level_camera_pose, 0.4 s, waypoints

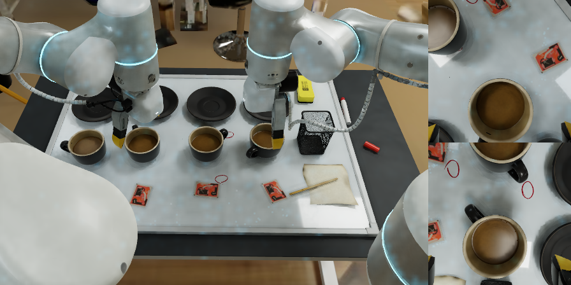R 162 734 660, 0 100 0, -13 0 99, 120. L -195 732 646, 0 100 0, -65 0 -76, 120. Camera 831, 1 77 64, 100 -1 0
R541683415500600500487500599120 L451683412500600500435500424120

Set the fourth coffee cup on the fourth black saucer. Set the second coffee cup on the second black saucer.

R539693415501600500487500599121 L452693411500600500435500424121
